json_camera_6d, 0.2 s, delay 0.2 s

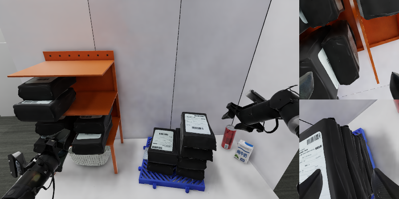R 327 87 611, -21 34 91, 77 63 -6, 55. L -291 148 519, 8 -45 89, 31 -84 -45, 89. Camera 683, -1 -89 -45
{"right": {"position": [0.327, 0.087, 0.611], "rotation": [0.597, -0.696, 0.400, 0.774, 0.631, -0.057], "gripper": 0.055}, "left": {"position": [-0.291, 0.148, 0.519], "rotation": [-0.947, -0.313, -0.069, 0.309, -0.837, -0.452], "gripper": 0.089}}

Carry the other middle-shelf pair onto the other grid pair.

{"right": {"position": [0.320, 0.069, 0.595], "rotation": [0.414, -0.851, 0.324, 0.900, 0.436, -0.003], "gripper": 0.055}, "left": {"position": [-0.342, 0.121, 0.493], "rotation": [-0.989, -0.101, -0.105, 0.135, -0.905, -0.404], "gripper": 0.090}}
